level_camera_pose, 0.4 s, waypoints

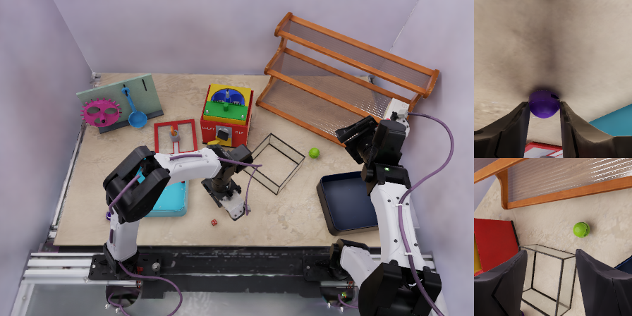R 329 747 483, 5 51 86, 68 61 -41, 52. L -54 944 411, -1 100 3, -79 1 -61, 32. Camera 963, 2 88 48, 100 -2 0
R582687371505551586568561459052 L487736353499600503421501439032

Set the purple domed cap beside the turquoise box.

R582687371505551586568561459053 L487736353500600503421502439049
